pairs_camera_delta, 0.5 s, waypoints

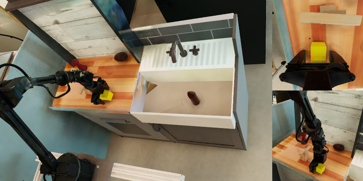R -123 18 909, 44 41 80, 24 -91 33, 54. Camera 792, -43 -41 -80

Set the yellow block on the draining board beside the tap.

position x=+1 y=-2 z=+1 rotation rx=+0.5 ry=+0.1 rz=+0.4 grip=-54
